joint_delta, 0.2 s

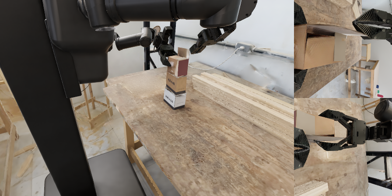R joints -98 -56 97 -104 -62 27 45, 473 -65 328, 3 72 -69, 100 -4 0, 0. L joints -27 34 -30 -102 21 25 -68, 420 -4 245, -7 -93 -37, -100 6 5, 64. Camera -114 -754 576, 37 78 -51, 90 -43 0

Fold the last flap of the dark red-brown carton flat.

R494465475426481539471500 L500500500500500500500494
